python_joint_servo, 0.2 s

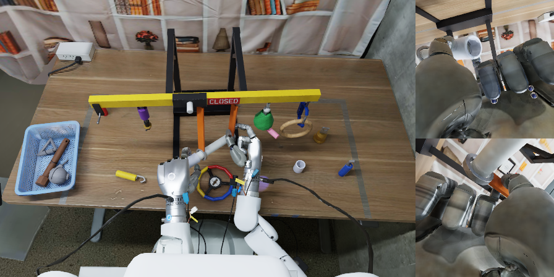R joints -68 -16 -29 -92 -14 24 -47, 507 -64 193, 71 70 6, -71 71 0, 4, tips -49 -154 230, -49 -163 229, -27 -142 137, -6 -144 132, 16 -145 128. L joints 82 22 48 -129 88 56 10, 406 53 164, 65 -19 -74, 70 52 48, 31, tips -49 149 227, -48 191 228, -21 153 128, -1 156 123, 20 157 118. Camera 0 -1 1015, 50 1 -87, 2 -100 0
right.servo_j([-1.190, -0.288, -0.506, -1.600, -0.246, 0.419, -0.825])
right.gripper.move(0.004)
right.move_thumb(-0.049, -0.154, 0.230)
right.move_index(-0.049, -0.163, 0.229)
right.move_middle(-0.027, -0.142, 0.137)
right.move_ring(-0.006, -0.144, 0.132)
right.move_little(0.016, -0.145, 0.128)
left.servo_j([1.424, 0.381, 0.846, -2.250, 1.536, 0.972, 0.166])
left.gripper.move(0.031)
left.move_thumb(-0.049, 0.149, 0.227)
left.move_index(-0.048, 0.191, 0.228)
left.move_middle(-0.021, 0.153, 0.128)
left.move_ring(-0.001, 0.156, 0.123)
left.move_little(0.020, 0.157, 0.118)

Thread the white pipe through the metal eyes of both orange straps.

left.servo_j([1.409, 0.361, 0.854, -2.231, 1.548, 0.973, 0.160])
left.gripper.move(0.013)
left.move_thumb(-0.049, 0.148, 0.227)
left.move_index(-0.048, 0.190, 0.227)
left.move_middle(-0.021, 0.153, 0.127)
